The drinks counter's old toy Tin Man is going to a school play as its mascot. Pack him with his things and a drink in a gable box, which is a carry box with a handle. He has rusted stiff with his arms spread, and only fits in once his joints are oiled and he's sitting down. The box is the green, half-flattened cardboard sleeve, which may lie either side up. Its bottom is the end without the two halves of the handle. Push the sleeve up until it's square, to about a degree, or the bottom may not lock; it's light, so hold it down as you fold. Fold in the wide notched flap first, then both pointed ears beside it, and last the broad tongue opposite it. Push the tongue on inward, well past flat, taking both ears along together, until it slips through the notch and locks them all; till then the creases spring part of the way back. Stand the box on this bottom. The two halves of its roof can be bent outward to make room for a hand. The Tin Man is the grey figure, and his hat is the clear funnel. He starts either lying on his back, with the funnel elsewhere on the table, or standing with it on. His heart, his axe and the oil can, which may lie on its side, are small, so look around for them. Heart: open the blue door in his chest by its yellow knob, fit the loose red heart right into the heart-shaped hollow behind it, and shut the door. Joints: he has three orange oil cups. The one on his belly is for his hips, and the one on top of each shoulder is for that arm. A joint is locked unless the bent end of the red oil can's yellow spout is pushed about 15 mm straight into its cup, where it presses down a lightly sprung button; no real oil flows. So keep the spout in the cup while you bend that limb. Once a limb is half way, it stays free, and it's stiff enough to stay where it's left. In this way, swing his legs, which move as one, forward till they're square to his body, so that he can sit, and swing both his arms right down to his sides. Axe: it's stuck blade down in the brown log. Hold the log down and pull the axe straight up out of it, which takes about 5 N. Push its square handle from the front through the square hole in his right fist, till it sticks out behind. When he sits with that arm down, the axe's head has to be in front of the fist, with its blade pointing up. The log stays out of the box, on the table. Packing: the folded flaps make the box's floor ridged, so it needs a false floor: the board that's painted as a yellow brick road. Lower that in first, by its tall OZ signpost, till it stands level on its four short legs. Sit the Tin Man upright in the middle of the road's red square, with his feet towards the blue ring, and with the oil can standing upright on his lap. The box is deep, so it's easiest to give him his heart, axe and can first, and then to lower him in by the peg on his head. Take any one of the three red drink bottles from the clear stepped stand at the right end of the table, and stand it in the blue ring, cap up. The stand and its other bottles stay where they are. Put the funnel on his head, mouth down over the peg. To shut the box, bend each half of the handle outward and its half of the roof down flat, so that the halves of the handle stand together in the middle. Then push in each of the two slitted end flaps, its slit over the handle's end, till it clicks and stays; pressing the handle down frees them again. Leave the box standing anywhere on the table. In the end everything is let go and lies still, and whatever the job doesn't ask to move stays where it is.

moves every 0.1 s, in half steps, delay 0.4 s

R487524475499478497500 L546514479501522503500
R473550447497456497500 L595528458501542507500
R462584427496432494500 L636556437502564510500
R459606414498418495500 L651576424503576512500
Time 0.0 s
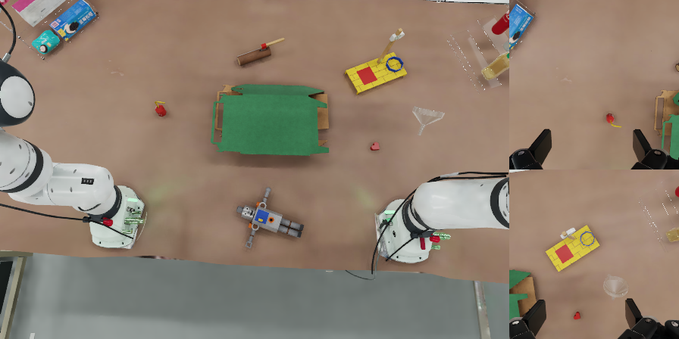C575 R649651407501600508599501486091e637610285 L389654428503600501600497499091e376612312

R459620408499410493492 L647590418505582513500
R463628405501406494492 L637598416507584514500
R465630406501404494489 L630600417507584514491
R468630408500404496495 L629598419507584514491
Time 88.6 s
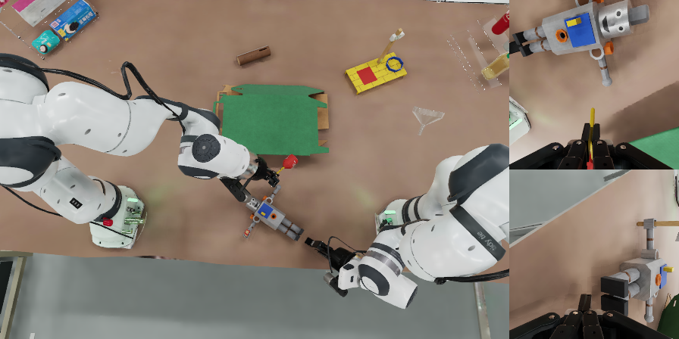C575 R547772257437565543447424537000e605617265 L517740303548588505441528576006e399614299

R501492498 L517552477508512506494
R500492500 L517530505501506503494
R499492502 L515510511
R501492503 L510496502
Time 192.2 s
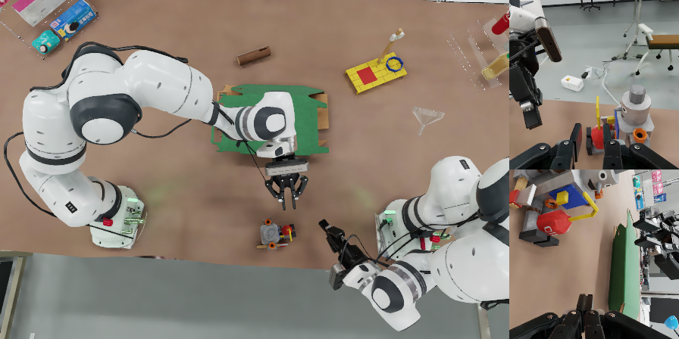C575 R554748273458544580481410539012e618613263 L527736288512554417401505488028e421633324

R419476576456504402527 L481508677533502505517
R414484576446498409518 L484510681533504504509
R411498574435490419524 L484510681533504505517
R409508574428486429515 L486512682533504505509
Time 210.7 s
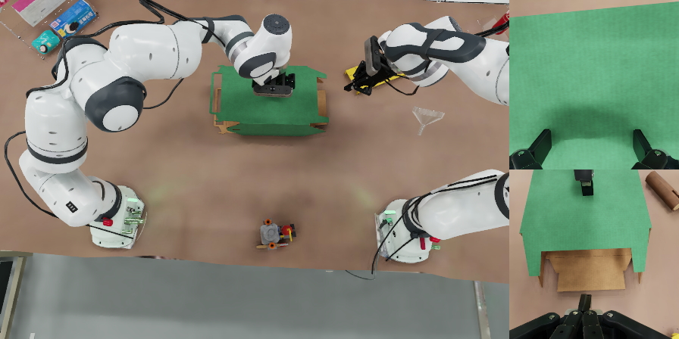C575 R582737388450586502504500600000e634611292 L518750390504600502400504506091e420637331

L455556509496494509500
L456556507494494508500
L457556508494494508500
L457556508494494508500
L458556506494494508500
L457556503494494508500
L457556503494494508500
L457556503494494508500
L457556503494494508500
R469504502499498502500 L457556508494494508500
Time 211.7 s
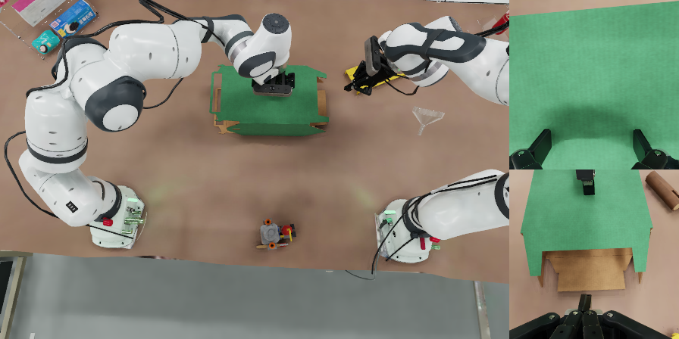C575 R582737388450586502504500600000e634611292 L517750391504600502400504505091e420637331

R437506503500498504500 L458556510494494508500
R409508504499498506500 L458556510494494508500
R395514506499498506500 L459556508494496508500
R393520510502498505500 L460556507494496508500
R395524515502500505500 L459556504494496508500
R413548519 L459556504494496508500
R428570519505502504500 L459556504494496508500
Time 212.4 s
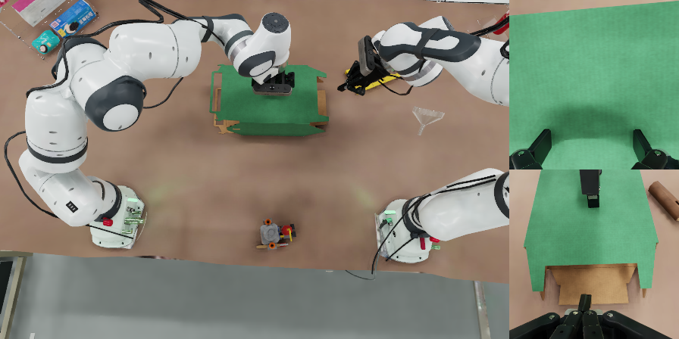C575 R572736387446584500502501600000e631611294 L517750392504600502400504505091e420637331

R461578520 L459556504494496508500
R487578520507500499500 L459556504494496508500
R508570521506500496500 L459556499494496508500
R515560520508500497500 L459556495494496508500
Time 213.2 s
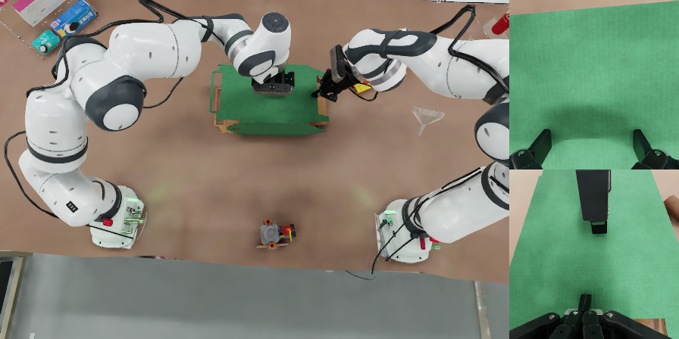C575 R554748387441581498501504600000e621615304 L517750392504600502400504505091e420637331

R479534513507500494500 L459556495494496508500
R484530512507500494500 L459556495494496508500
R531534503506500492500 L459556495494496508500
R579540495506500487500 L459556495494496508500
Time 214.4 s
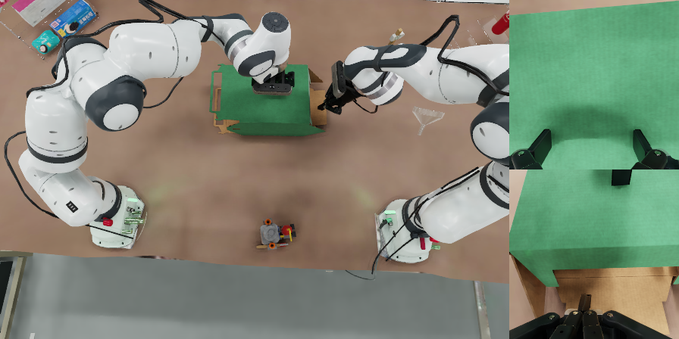C575 R563758374454589497501504600000e621615301 L517750392504600502400504505091e420637331

R523580508508502486500 L459556495494496508500
R520564555507502505500 L459556495494496508500
R507544584506500520500 L459556495494496508500
R497528597507500529500 L459556495494496508500
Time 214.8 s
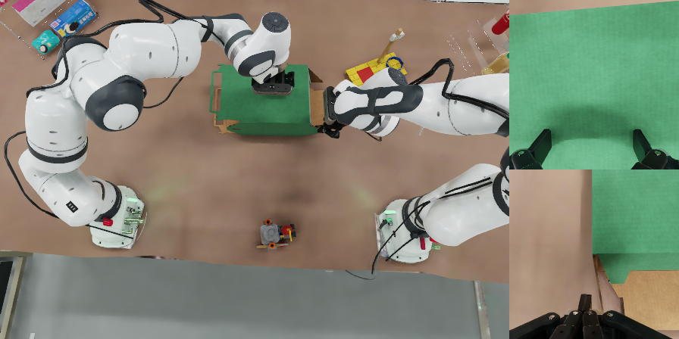C575 R562760353467594498501503600000e623612293 L517750392504600502400504505091e420637331

R473520586505498533500 L459556495494496508500
R456518577504496535500 L459556495494496508500
R464516552505496524500 L459556495494496508500
R479516532505496513500 L459556493494496508500
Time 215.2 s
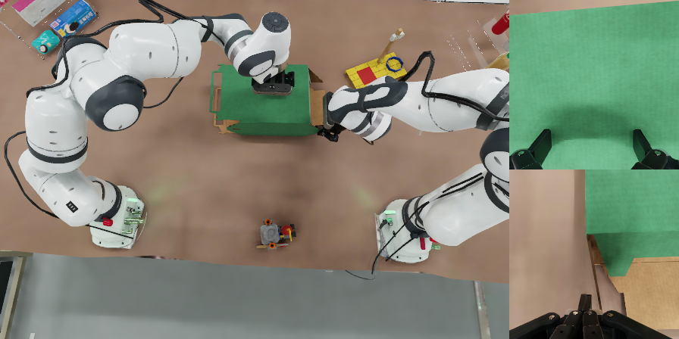C575 R563767360461592499503502600000e618615299 L517750392504600502400504505091e420637331

R492514518504496506500 L459556493493496510500
R498510510 L459556493493496510500
R501508507 L459556493493496510500
R501508507 L459556493493496510500
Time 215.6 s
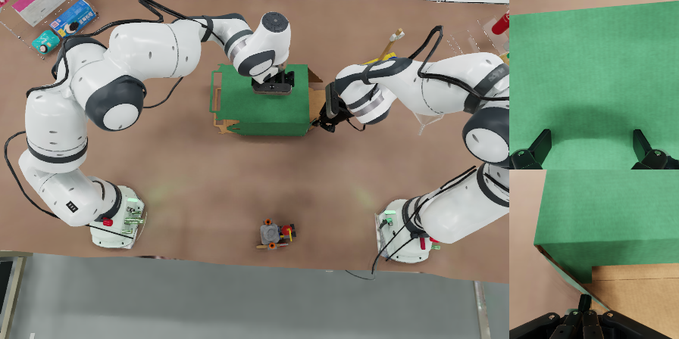C575 R558768368448586500502502600000e616617306 L517750392504600502400504505091e420637331

R501508507 L459556493493496510500
R502508505 L459556493493496510500
R502506505 L459556493493496510500
R481508518501500512500 L459556493493496510500
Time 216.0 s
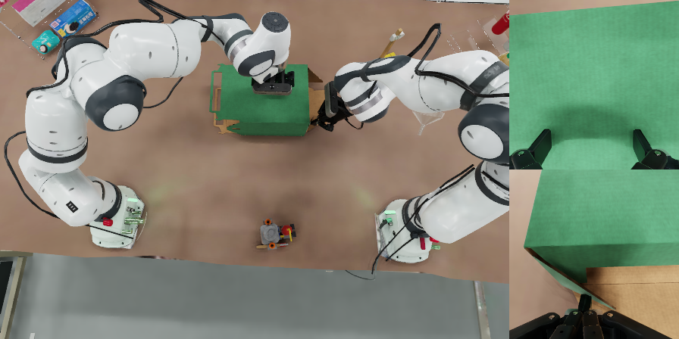C575 R557769369447585500501501600000e615618307 L517750392504600502400504505091e420637331

R461508529501500522500 L459556493493496510500
R464510528503500519500 L459556493493496510500
R479512523503500512500 L459556493493496510500
R530478517502498501500 L459556493493496510500
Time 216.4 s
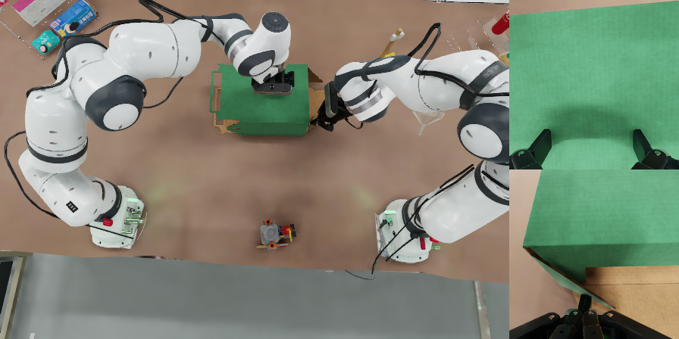C575 R556769369446584500501501600000e615619308 L517750392504600502400504505091e420637331

R574442511502498495500 L459556493493496510500
R584430552502498486500 L459556493493496510500
R579426585500502480500 L459556493493496510500
R552442615500502476500 L459556493493496510500
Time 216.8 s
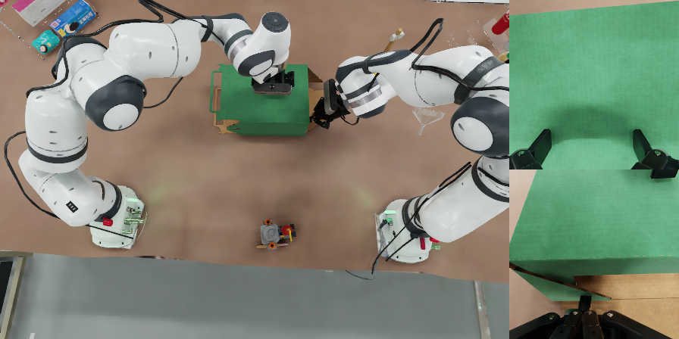C575 R553769372440580500502501600000e616619310 L517750392504600502400504505091e420637331

R528464636499502473500 L459556493493496510500
R513484650497502472500 L459556493493496510500
R506502660496502470500 L459556493493496510500
R505516668496502470500 L459556493493496510500
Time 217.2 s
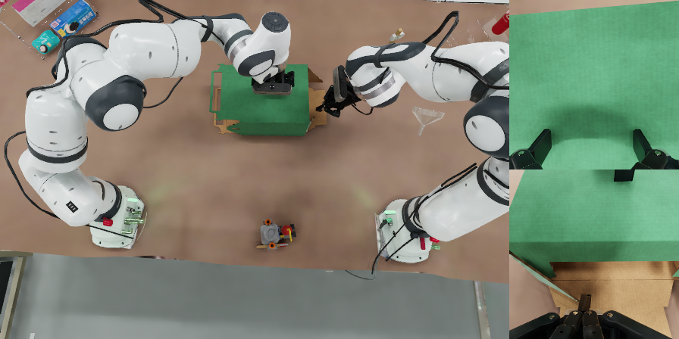C575 R564759385446584501501499600000e619618309 L517750392504600502400504505091e420637331

R505524674497502468500 L459556493493496510500
R498574630497502468500 L459556493493496510500
R492620584497502468500 L459556493493496510500
R486614516497500488500 L459556493493496510500
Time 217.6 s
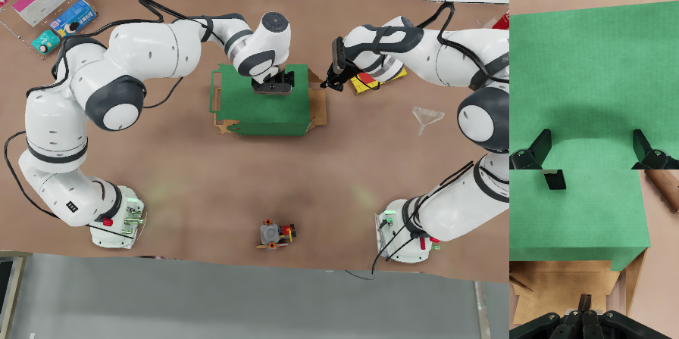C575 R566753407458591501501499600000e617622315 L517750392504600502400504505091e420637331

R486584472499500506500 L459556493493496510500
R484544452503502523500 L459556493493496510500
R483512440505500533500 L459556493493496510500
R473500438506500535500 L459556493493496510500
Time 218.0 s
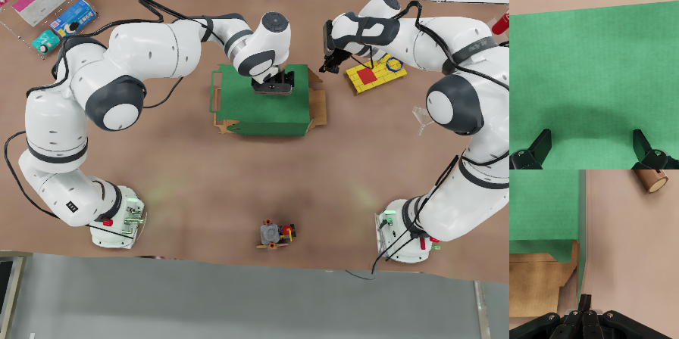C575 R566764420470595499501501600000e612630326 L517750392504600502400504505091e420637331

R462494437506500535500 L459556493493496510500
R449494441506500535500 L459556493493496510500
R442496444507500534500 L459556493493496510500
R459496458506500522500 L459556493493496510500
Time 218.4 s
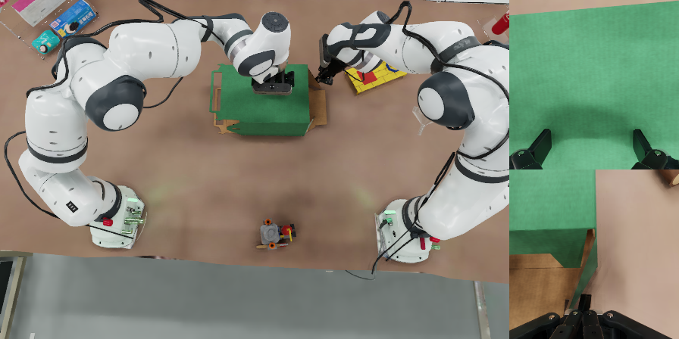C575 R561771414456590498501503600000e612633329 L517750392504600502400504505091e420637331

R479496469504500511500 L459556493493496510500
R531470470503500499500 L459556493493496510500
R574444465503500493500 L459556493493496510500
R603414449503498488530 L459556493493496510500
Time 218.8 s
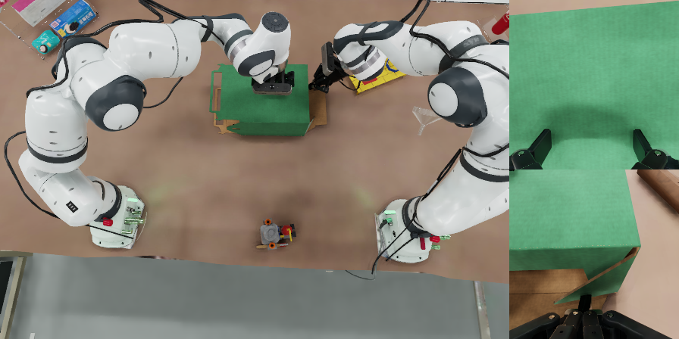C575 R553770407440580500502502600000e615632330 L517750392504600502400504505091e420637331

R619392437502498486530 L459556493493496510500
R612376418499500487540 L459556493493496510500
R601368404497500486540 L459556493493496510500
R591368396497500486540 L459556493493496510500
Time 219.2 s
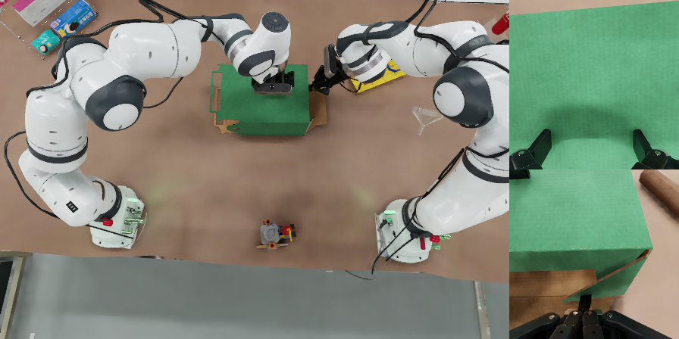C575 R558767406441581501501500600004e618628325 L517750392504600502400504505091e420637331

R588370394498500484540 L459556493493496510500
R565408415499502488540 L459556493493496510500
R543448436500502491540 L459556493493496510500
R526482457498502495531 L459556493493496510500
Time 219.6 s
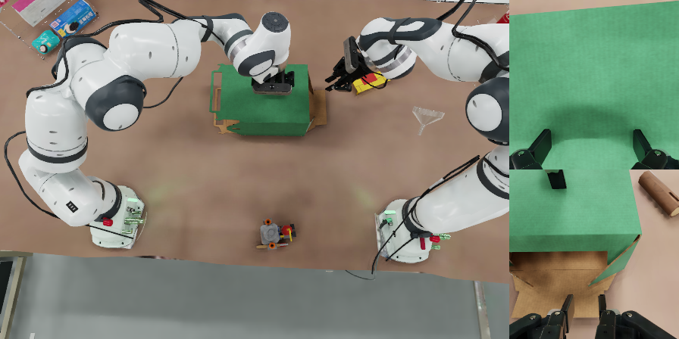C575 R573749399446584500500500600041e626618310 L517750392504600502400504505091e420637331

R517504470496502494521 L459556493493496510500
R515510480496500494512 L459556493493496510500
R514508484 L459556493493496510500
R512506488 L459556493493496510500
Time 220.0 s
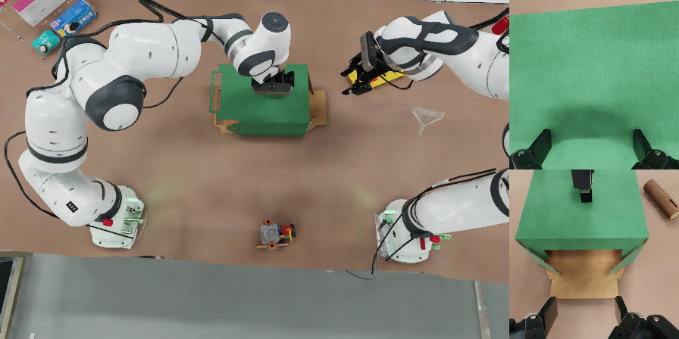C575 R579736391448585501501499600079e631611295 L517750392504600502400504505091e420637331

R512506488 L459556493493496510500
R512506488 L459556493493496510500
R512506488 L459556493493496510500
R512506488 L459556493493496510500
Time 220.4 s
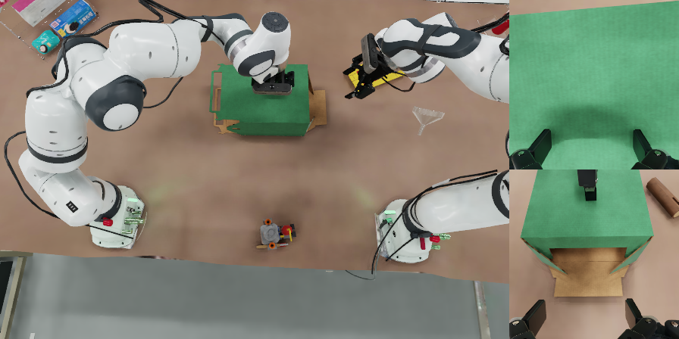C575 R579737390449586501501500600091e632611294 L517750392504600502400504505091e420637331

R512506488 L459556493493496510500
R509504489 L459556493493496510500
R505500493 L459556493493496510500
R502496496 L459556493493496510500
R501496498 L459556493493496510500
R501496498 L459556493493496510500
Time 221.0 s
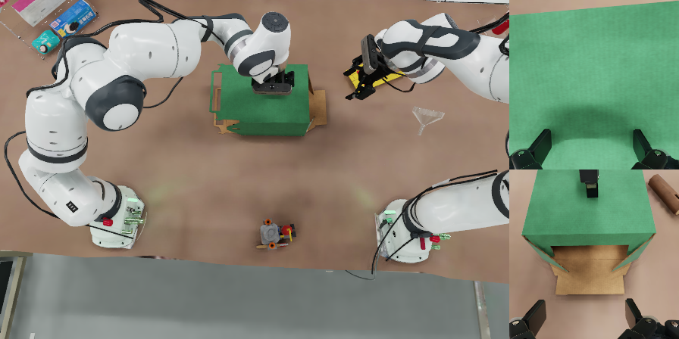C575 R581738389450587500501501600091e632611294 L517750392504600502400504505091e420637331

R501496498 L459556493493496510500
R501496498 L459556493493496510500
R498496499 L459556493493496510500
R498496499 L459556493493496510500
